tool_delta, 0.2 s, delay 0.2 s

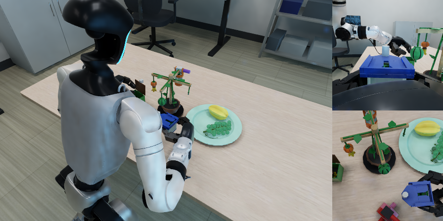R 4 577 543, -77 -3 63, 63 -2 77, 47, tips -36 55 134, -38 110 127, -59 42 53. L -158 617 806, 92 38 -2, 1 2 100, 27, tips 25 66 119, 26 101 121, 54 44 49. Camera 694, 0 68 73, 100 0 0

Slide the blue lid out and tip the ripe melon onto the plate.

R500500500500500500453t500500500i500501500 L448458511516495503506t500501500i500500500
